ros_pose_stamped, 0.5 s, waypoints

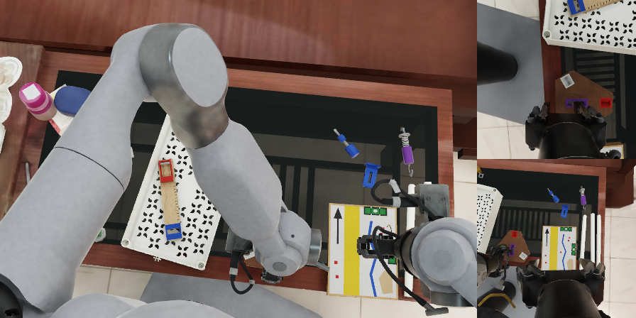R 345 -188 250, 15 7 -99, 42 -91 0, 88. L 253 -19 52, 0 0 -100, 96 29 0, 47. Camera 120 -5 1193, 26 12 -96, 43 -90 0
right_pose: {position: {x: 0.3449, y: -0.1882, z: 0.2502}, orientation: {x: -0.973, y: -0.214, z: -0.083, w: 0.019}}
right_gripper: {position: 0.0878}
left_pose: {position: {x: 0.2525, y: -0.0185, z: 0.0522}, orientation: {x: -0.597, y: -0.802, z: 0.000, w: 0.002}}
left_gripper: {position: 0.0468}

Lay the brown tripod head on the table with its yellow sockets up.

right_pose: {position: {x: 0.3450, y: -0.1882, z: 0.2502}, orientation: {x: -0.973, y: -0.214, z: -0.083, w: 0.020}}
left_pose: {position: {x: 0.2531, y: -0.0184, z: 0.0512}, orientation: {x: -0.600, y: -0.800, z: 0.002, w: 0.001}}
left_gripper: {position: 0.0000}
